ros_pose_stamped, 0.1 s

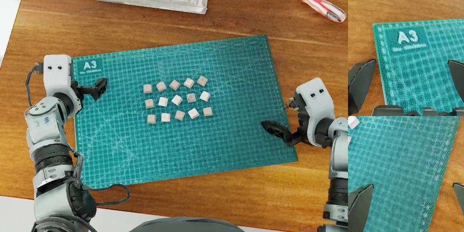R 331 -198 40, 48 46 -75, 46 -86 -24, 82. L 414 210 20, 72 -23 -65, -10 -97 22, 82. Camera 109 19 753, 30 0 -96, 1 -100 0
right_pose: {position: {x: 0.3310, y: -0.1981, z: 0.0404}, orientation: {x: -0.916, y: -0.186, z: -0.300, w: 0.193}}
right_gripper: {position: 0.0818}
left_pose: {position: {x: 0.4138, y: 0.2096, z: 0.0196}, orientation: {x: 0.909, y: -0.004, z: 0.398, w: 0.124}}
left_gripper: {position: 0.0818}

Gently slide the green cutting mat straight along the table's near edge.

right_pose: {position: {x: 0.3309, y: -0.1995, z: 0.0288}, orientation: {x: -0.916, y: -0.186, z: -0.299, w: 0.193}}
left_pose: {position: {x: 0.4127, y: 0.2098, z: 0.0177}, orientation: {x: 0.912, y: -0.001, z: 0.392, w: 0.125}}
